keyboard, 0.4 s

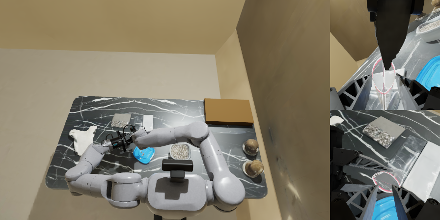R -199 1182 555, -29 84 46, 84 -1 54, 20. L -211 1213 572, 85 17 49, 35 51 -79, 33. Camera 1305, 0 84 54, 100 0 0

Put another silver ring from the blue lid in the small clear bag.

R> d29 f17 s51 k11 e19 l3 L> x13
